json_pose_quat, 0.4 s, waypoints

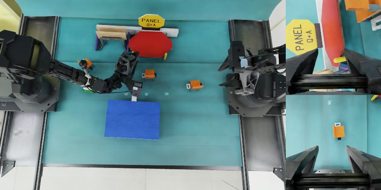R 12 -272 221, 0 48 -88, 100 -2 -1, 49. L 140 32 78, 74 -56 -37, -36 14 -92, 46. Camera -205 1 869, 22 0 -97, 2 -100 0
{"right": {"position": [0.012, -0.272, 0.221], "rotation": [0.175, -0.691, -0.679, -0.174], "gripper": 0.049}, "left": {"position": [0.140, 0.032, 0.078], "rotation": [0.221, -0.407, 0.721, -0.515], "gripper": 0.046}}

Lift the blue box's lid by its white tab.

{"left": {"position": [0.114, -0.009, 0.111], "rotation": [0.097, -0.223, 0.863, -0.443], "gripper": 0.043}}
